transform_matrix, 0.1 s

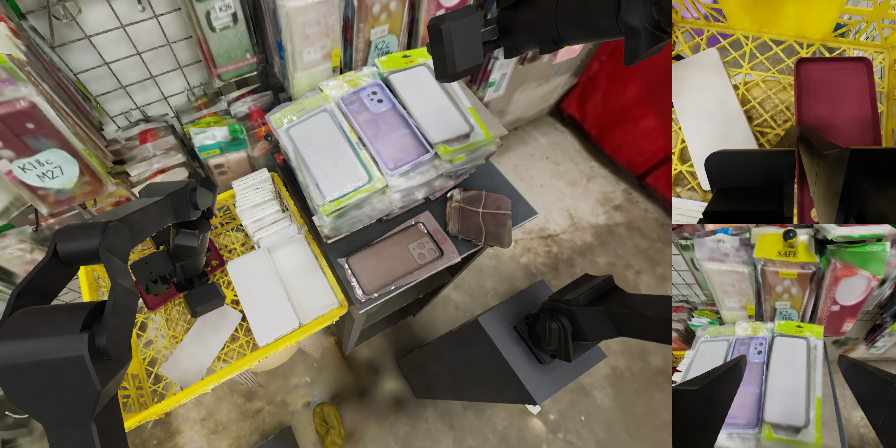R 352 -291 486, 77 0 -63, 0 -100 1, 86. L 379 203 114, -7 45 -89, 99 15 -1, 0. Camera 80 31 752, 40 -21 -89, -47 -88 0
right matrix: 0.634 -0.001 0.773 0.352 0.004 -1.000 -0.005 -0.291 0.773 0.006 -0.634 0.486; gripper: 0.086
left matrix: -0.130 0.989 -0.074 0.379 0.882 0.149 0.448 0.203 0.454 -0.007 -0.891 0.114; gripper: 0.000

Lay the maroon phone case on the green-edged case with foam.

right matrix: 0.633 -0.002 0.774 0.352 0.004 -1.000 -0.006 -0.292 0.774 0.006 -0.633 0.486
left matrix: -0.060 0.998 -0.033 0.374 0.899 0.069 0.432 0.201 0.434 -0.004 -0.901 0.157
